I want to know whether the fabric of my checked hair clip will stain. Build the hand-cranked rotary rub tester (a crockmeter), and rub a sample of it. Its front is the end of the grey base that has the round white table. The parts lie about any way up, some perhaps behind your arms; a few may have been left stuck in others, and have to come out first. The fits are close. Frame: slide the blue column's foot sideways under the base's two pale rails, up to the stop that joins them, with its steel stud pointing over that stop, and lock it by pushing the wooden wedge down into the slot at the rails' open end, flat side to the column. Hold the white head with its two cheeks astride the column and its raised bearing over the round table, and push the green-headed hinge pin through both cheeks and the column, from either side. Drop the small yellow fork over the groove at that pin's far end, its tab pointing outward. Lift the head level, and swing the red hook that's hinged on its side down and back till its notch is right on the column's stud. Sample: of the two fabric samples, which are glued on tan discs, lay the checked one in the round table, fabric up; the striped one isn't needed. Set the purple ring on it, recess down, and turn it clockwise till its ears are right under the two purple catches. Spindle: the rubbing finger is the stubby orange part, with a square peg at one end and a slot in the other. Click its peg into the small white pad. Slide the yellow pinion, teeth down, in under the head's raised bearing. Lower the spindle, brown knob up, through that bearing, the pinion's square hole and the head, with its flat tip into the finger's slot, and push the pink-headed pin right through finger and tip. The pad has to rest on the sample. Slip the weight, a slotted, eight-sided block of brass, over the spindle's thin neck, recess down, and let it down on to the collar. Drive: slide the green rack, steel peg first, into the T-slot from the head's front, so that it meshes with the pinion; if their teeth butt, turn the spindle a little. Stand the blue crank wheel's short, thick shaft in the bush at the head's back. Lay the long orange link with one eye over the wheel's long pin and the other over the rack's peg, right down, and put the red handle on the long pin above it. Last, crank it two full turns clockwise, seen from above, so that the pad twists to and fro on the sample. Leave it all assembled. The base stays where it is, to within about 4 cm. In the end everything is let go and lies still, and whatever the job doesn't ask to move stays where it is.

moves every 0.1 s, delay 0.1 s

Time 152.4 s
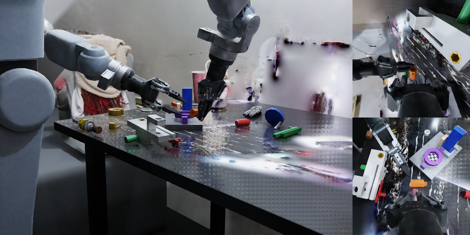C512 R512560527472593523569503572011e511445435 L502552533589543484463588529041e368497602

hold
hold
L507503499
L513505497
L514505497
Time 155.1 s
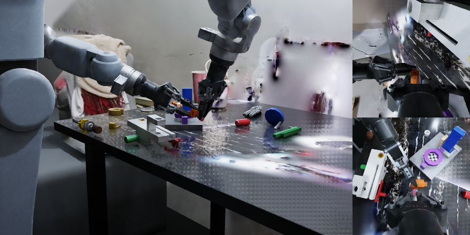C512 R513560527472593523569503573011e511445435 L511555531589542483464589528023e371503595

R508506492
R508505492
R507505493
R507505493
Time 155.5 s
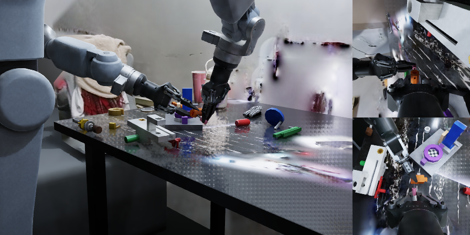C512 R515561525472593523569503573011e511445434 L511555531589542483464589528023e371503595

R505504494
R505503494
R505504494
R505504494
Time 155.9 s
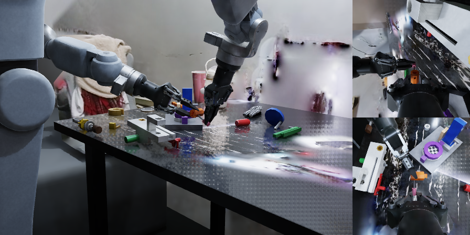C512 R517562523472593523569502573011e510446434 L511555531589542483464589528023e371503595

R502503496
R501502497
R501501498
R501501498
R501501498
R501501498
R501501498
R500501498
hold
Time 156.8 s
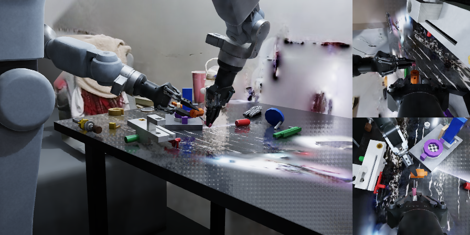C512 R518563522472593523569503572011e510446433 L511555531589542483464589528024e371503595

hold
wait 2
R503503496495499495490
R507505493490500490490
R506503497489499488490
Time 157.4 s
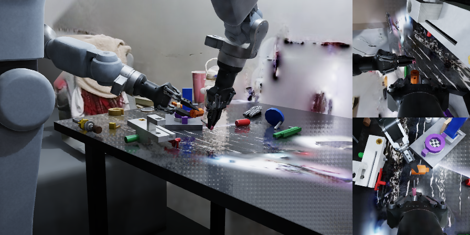C512 R520565519479596516570504572011e511445436 L511555531589542483464589528024e371503595

R505502497489499488490
R505503496488499488490
R506503496488499487490
R506503496489499488490
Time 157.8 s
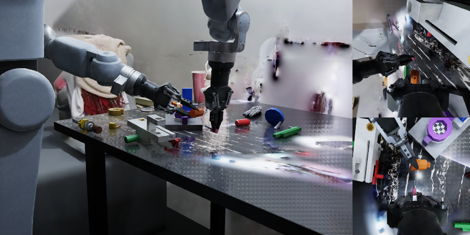C512 R523567517497600498570503571011e512442444 L511555531589542483464589528024e371503595

R506504495489499488490
R505505496491499490490
R501506499493499494490
R503506498495499495490
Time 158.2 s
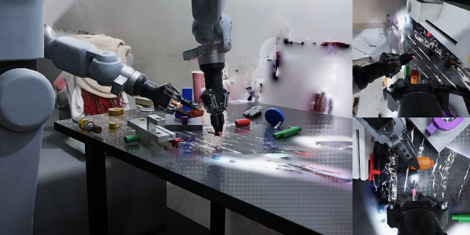C512 R525569515511598485570503571011e512441453 L511555531589542483464589528024e371503595

R502504499497500497490
R501505500e499494511
R501506501e499494511
R503505500
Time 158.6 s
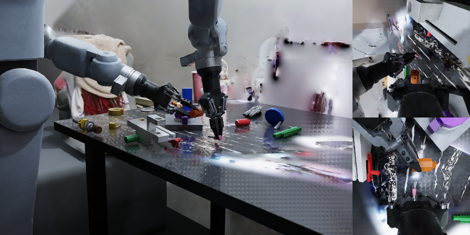C512 R525571514513598482570504571011e512441458 L511555531589542483464589528024e371503595

R502502501
hold
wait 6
R500500500500500500514
R500500500500500500514
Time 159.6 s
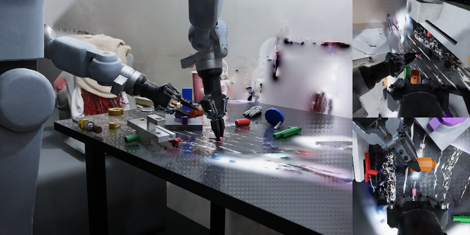C512 R526572514513597482570503571012e512440459 L511555531589542483464589528024e371503595

R500500500500500500512
hold
hold
hold
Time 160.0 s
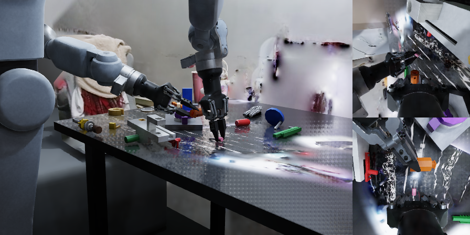C512 R526572514513597482570503571024e512439459 L511555531589542483464589528024e369503596

hold
R497489503 L492496512496498502490
R495477506 L483492524491496503490
R495470509502499500500 L480489531489495502490
R491478520506500505500 L481489525488496502490
R486486528508501509500e499490500 L482490524488496503490
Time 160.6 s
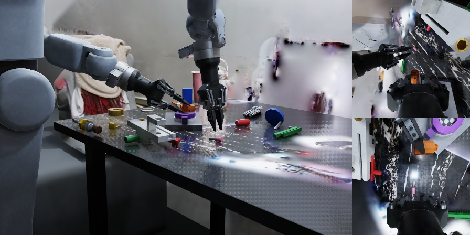C512 R522563519510598485570504572024e512435458 L503553542588544482458590513024e360500600

R487490530508500508500e499492504 L485490523489496503490
R490490530509500507500 L486491522489495502490
R487490532510501509500 L485492521488495502490e474495502
R488491529509501509500 L485494521489496503490
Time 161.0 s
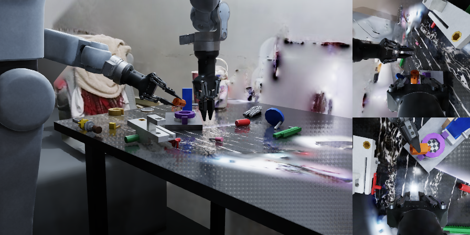C512 R516559532497600499569503572024e512434458 L497550551587545480454588495024e350497603

R487492529508500509500 L487493521489495503490
R486492531509500510500e500504504 L487493521488495503490
R487492530509501509500e500504504 L488495519489496503490
R489492529508501508500 L489495520489495503490
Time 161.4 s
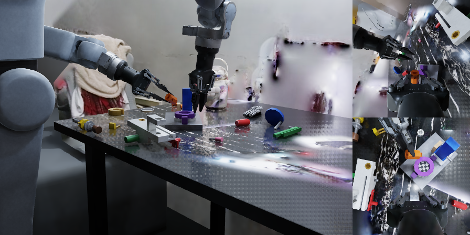C512 R510556543484598510569504572024e512437458 L492549558586546478450584480024e343494604

R486491531509501509500 L489495518489495503490
R486492530509500509500 L489496517490495503490
R487492529508500509500 L490497517489495503490
R486492531509501509500 L489497516488495504490
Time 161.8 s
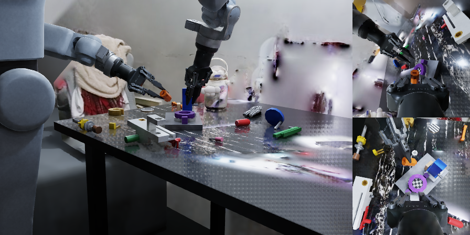C512 R504553555472593522569504572024e512440460 L487547565586546477448577463024e337490606

R487492531509501509500 L490498517490495504490
R493496516504500505500 L490498519488494504490
R499499504 L489500520485493505490
L489501523485493506490e488497497
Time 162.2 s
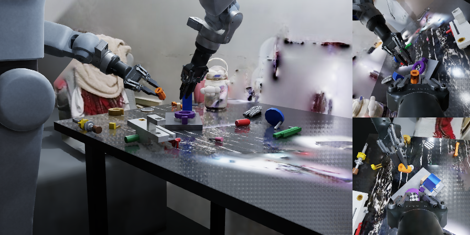C512 R500550564463588530569504573024e511444462 L482546572584548474447563443024e332487606

L490501520484493506490e490499497
L492502519484492506490
L493504518485492506490
L494504516485492506490
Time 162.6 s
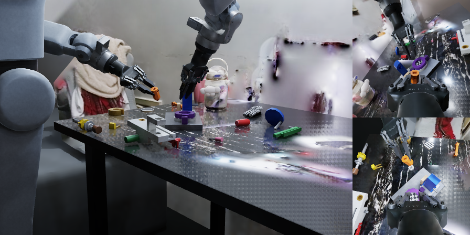C512 R500550564463588530569504573024e511444462 L479547578583549472448545427024e329486606

L494506515485492507490
L496507513485491507490
L498507512485491507490
L500508506484492507490
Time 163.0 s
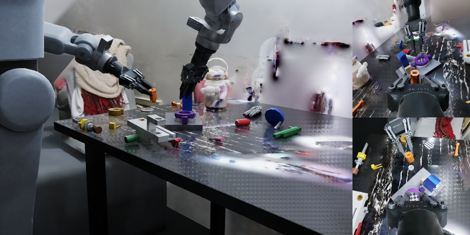C512 R500550564463588530569504573024e511444462 L477549583581551470455519412024e328487605

L502509505485492506490
L502512503490495504490
L501513503495497502490
L501511502498498501490
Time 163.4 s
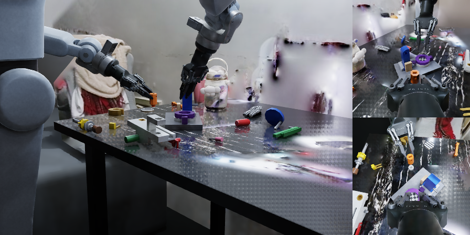C512 R500550564463588530569504573024e511444462 L477553583580551468461503408024e329490604

L501509501498499501490
L501508501
L500508501498498501490
L501507500
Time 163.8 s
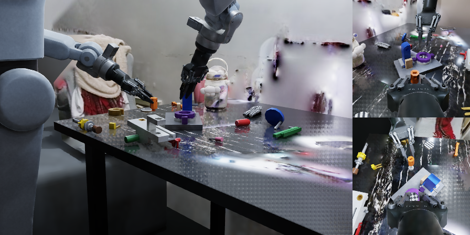C512 R500550564463588530569504573024e511444462 L478556584580551468462501407024e330491603

L500507500
L500504501
L500502501
hold
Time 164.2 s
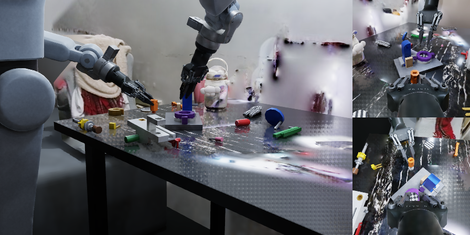C512 R500550564463588530569504573024e511444462 L478558583580551468463500407024e331492602

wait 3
L499504500499503500490
L498507500498506499490
L499506503499505499490
L500504503
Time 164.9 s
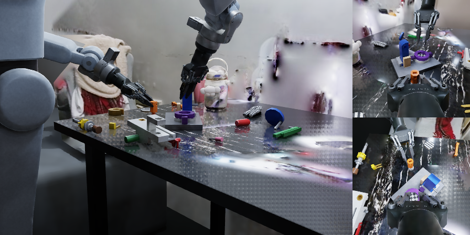C512 R500550564463588530569504573024e511444462 L477560583578550462458498409024e332493602

hold
hold
hold
L500501500
L500503500
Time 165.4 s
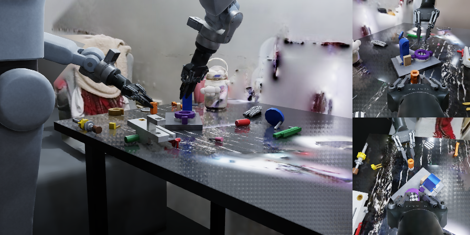C512 R500550564463588530569504573024e511444462 L478560583578550462457498410024e333493602

L500504500
L500504500
L500506500
L500508500
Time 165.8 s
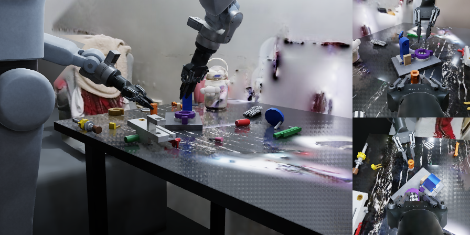C512 R500550564463588530569504573024e511444462 L478561583578550462457498410024e334493602

L500507500
L499505500
L499502500
L498502500
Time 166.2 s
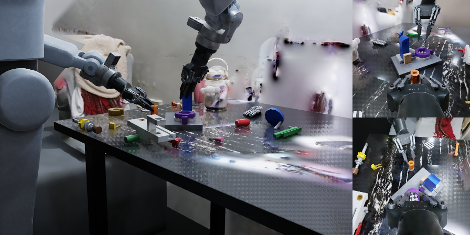C512 R500550564463588530569504573024e512445459 L478563583578549462457499410024e334494602

L498502500
L499502500
L499502500
L498502500
L498502500
L499502500
L499502500
L498502500
L498502500
L499502500
L499502500
L498502500
L498502500
L499502500
L499502500
L498502500
L498502500
L499502500
L499502500
L498502500
L498502500
L499502500
R509503489506503502500 L499491500
R517507477511505505500 L499480499500499501490
R520511470510506505500 L502474500
R517509474510506505500 L510473493502495501490
R516507475512505506500 L514475490504491504490
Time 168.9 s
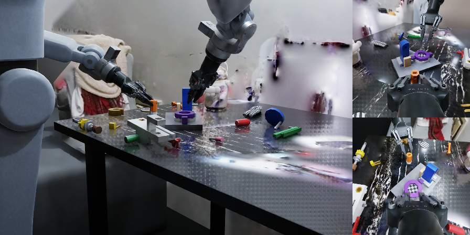C512 R507552556461581544573498568024e512448448 L478558584578552465460498408024e333492603

R518509473510505506500 L514474482503492504490
R520510473509506505500 L517476482503492503490
R520508474511506506500 L520477482503490503490
R520510473510506505500e491520474 L518478482502491502490
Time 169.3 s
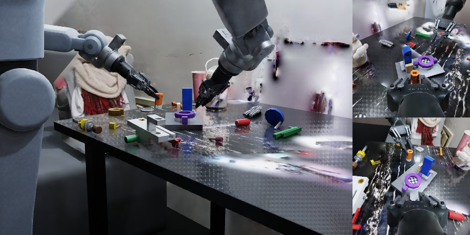C512 R514554545458567561578492562024e509454434 L485550579578560482476502403024e336496601

R521512472510506505500e491521478 L521480479502491500490
R520509473512505506500 L525483478502489499490e526515492
R521511472510505505500 L524485474500490498490e529504502
R514509483504504502500 L523491477499493495490
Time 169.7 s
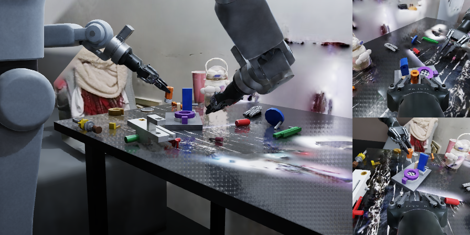C512 R521557536458555572582489556024e507460427 L493544572579561494490504401024e344502597

R505505495 L522497478497495493490
L517503481496496494490
L514503488497496495490e510501500
Re498506498 L509507493498498496490e508495507
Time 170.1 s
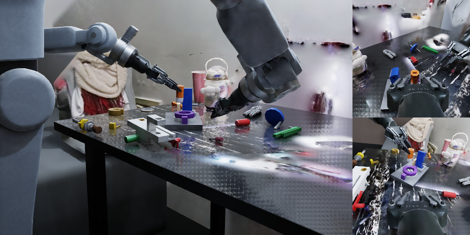C512 R523558533459553574584489554024e506463425 L502543563585552498498500400024e351506594

Re497507497 L504510497
L501512500500499500490
L502508499
L502508498499499499490e504495505
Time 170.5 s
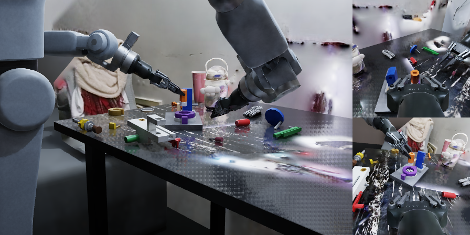C512 R523558534459553575584488554024e505464425 L503546562586551499499499400024e353505595

L502507499e504494507
L501507500
L502506500500500499490
L502503500
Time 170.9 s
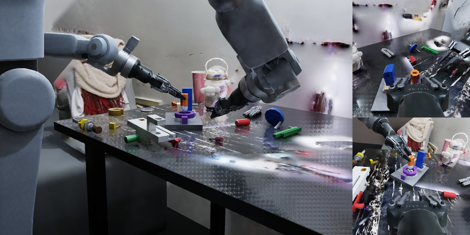C512 R523558534459553575584489554024e505464425 L504549562587550499499499400024e354505596

L500502500
hold
hold
L500503499
L500506499
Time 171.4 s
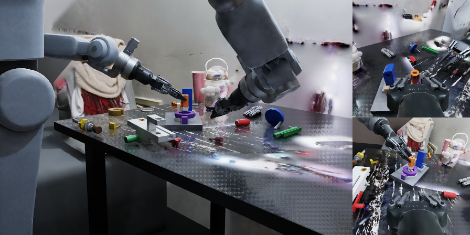C512 R523558534459553575584489554024e505464425 L504550562587549499500499400024e354505596

L499509499
L499508500499500500490
L499507500
L499506501
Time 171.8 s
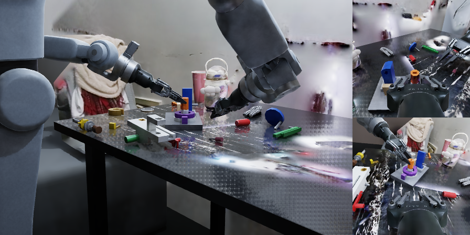C512 R523558534459553575584489554024e505464425 L504552561587549498499498400024e354505595

L500505501e503497504
L500504501e503496504
L500502503
L500501502
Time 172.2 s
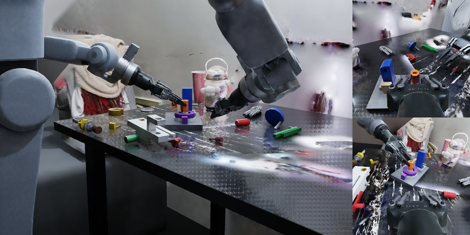C512 R523558534459553575584489554024e505464425 L504554561587549498499498400024e354505596

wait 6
L500501501500499500516
L500501501500499500516
L499500499500500500514
hold
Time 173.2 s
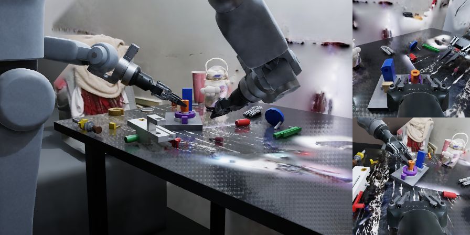C512 R523558534459553575584489554024e505464425 L504554561587549499500498400038e354505596

hold
hold
hold
R490491494495500499540 L489494500
R479483487491499497540 L478488501
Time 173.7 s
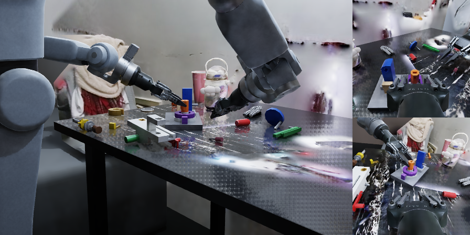C512 R522559532460556572584491554035e505462422 L502554561587549499500498400038e352504597

R476477490493498496540 L477485501499500500500
R473480491492499496524 L478483507495501501500
R471483489491499496512 L476482515492502502500
R470482489492498496500 L477481522492502502500
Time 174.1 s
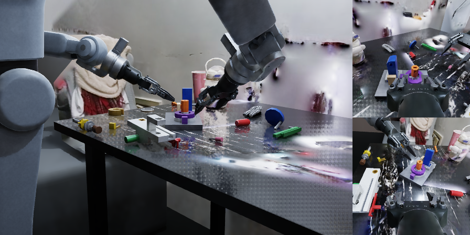C512 R513552526463568563583493555076e502453413 L492548565586551495499492400038e343498601

R471485490491498496500 L477482519492502502495
R472487489491499496500 L477482521492502502494
R472488490492499496500 L477483521492502503500
R472491488491499496500 L477483523492501503500
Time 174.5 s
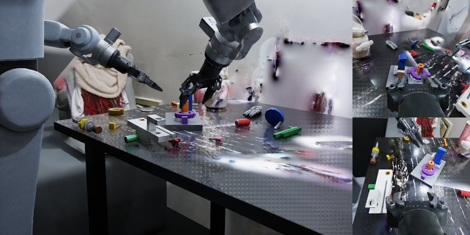C512 R502548520467579553582496556077e500448406 L482542573583554485496479402034e332486606

R471492489491498496500 L477482522492501503500
R472493489491498496500e495499492 L476483522492502503500
R472496488491499496500e496501495 L477483522492502504500
R471497489491499496500 L477484525492501504500
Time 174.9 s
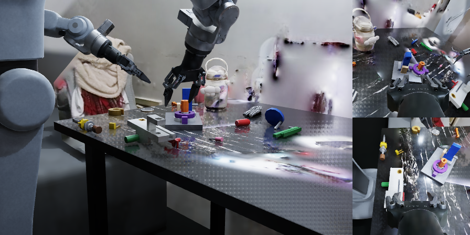C512 R492546515472587540582500557077e498446403 L471536580579556475495466406033e323474610

R471499488491499496500 L478483526492501503500
R474505492493499496500 L476485526492501504500
R476512495493498497500 L477484526493500505500
R478514495494498498500 L479485524494500505500
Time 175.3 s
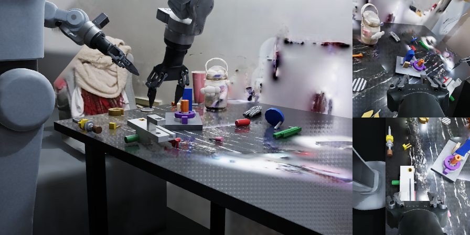C512 R484548511477593530582502557077e498446404 L462530588575557467495455411033e317465611

R485509497496499499500 L488490516496500502500
R492504499 L491492514497500501500
R497501501 L489492512496501502500e498485502
Re503491503 L490492515497500502500e498485502
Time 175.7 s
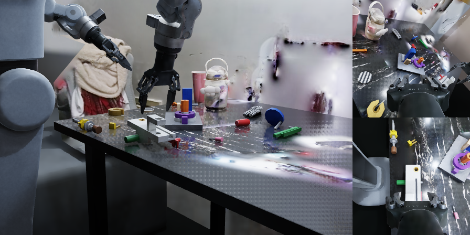C512 R480551510478594525582503558077e500447407 L456526593573558462496449414033e315459611

Re503490504 L491495512497500502500
L493496507497500502500
R499499502 L495496508
R499499502 L496496507499500501500
